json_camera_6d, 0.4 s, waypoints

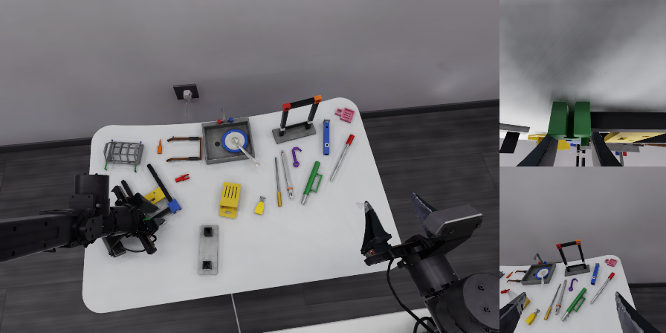R 236 62 529, -26 -81 52, 96 -14 26, 88. L -207 113 739, 46 5 89, -57 -75 34, 28. Camera 743, 0 -37 -93
{"right": {"position": [0.236, 0.062, 0.529], "rotation": [0.137, -0.563, -0.815, 0.955, -0.143, 0.259], "gripper": 0.088}, "left": {"position": [-0.207, 0.113, 0.739], "rotation": [-0.681, 0.661, 0.314, -0.569, -0.748, 0.341], "gripper": 0.028}}

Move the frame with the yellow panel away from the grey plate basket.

{"right": {"position": [0.236, 0.062, 0.529], "rotation": [0.137, -0.562, -0.815, 0.955, -0.143, 0.260], "gripper": 0.088}, "left": {"position": [-0.208, 0.111, 0.740], "rotation": [-0.678, 0.665, 0.312, -0.575, -0.745, 0.338], "gripper": 0.000}}
